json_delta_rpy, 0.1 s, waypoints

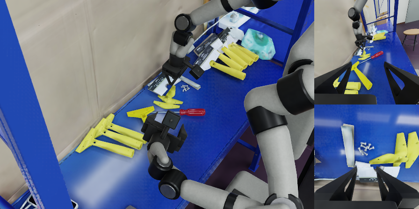R 478 -35 30, 5 0 -100, -8 100 0, 49. L 309 230 149, 36 -92 -18, -91 -30 -28, 84. Camera -144 867 1081, 42 -53 -74, -79 -62 0

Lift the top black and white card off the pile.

{"right": {"position": {"x": 4.7, "y": -6.2, "z": -5.1}, "rotation": {"roll": 0.2, "pitch": -0.3, "yaw": -0.1}, "grip": 0.56}, "left": {"position": {"x": -0.4, "y": -0.5, "z": 0.3}, "rotation": {"roll": 0.0, "pitch": 0.1, "yaw": -0.3}}}
